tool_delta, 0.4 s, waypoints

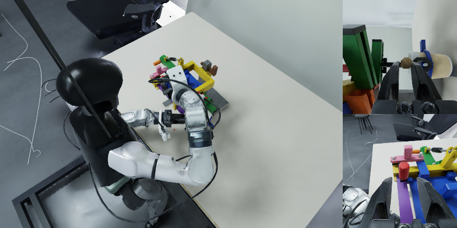R -13 563 466, -45 39 80, 87 -1 49, 32. L 64 711 411, 100 -1 -3, 1 100 1, 15. Camera 824, 0 85 52, 100 0 0

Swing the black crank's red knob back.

R500500500500500500499 L512500507500502499495
